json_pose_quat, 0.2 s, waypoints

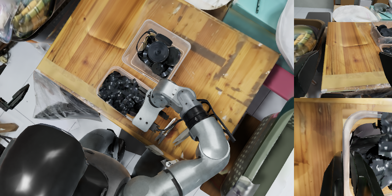R 184 -63 49, -34 28 -90, 29 94 18, 8. L 154 284 196, 90 -35 -25, -36 -93 4, 82. Camera 186 -147 905, 4 11 -99, 31 -95 -9
{"right": {"position": [0.184, -0.063, 0.049], "rotation": [0.192, -0.129, -0.966, -0.120], "gripper": 0.008}, "left": {"position": [0.154, 0.284, 0.196], "rotation": [0.125, 0.778, -0.132, 0.601], "gripper": 0.082}}

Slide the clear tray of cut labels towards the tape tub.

{"right": {"position": [0.178, -0.082, 0.033], "rotation": [0.194, -0.104, -0.969, -0.115], "gripper": 0.000}}
